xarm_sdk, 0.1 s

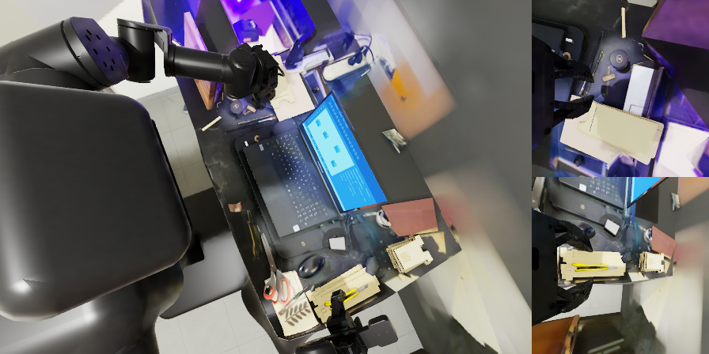R 366 -364 114, 45 6 -89, 12 -99 0, 70. L 369 397 55, -1 3 -100, 96 29 0, 33. Camera 200 -84 944, 8 22 -97, 94 -35 0
right.set_servo_cartesian([366.0, -363.9, 114.1, -179.9, -27.2, 7.0])
right.set_gripper_position(625)
left.set_servo_cartesian([369.0, 396.9, 54.6, 179.9, -1.8, 106.7])
left.set_gripper_position(296)

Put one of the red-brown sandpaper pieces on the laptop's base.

right.set_gripper_position(627)
left.set_servo_cartesian([356.3, 402.5, 54.3, 179.9, -1.1, 109.9])
left.set_gripper_position(291)
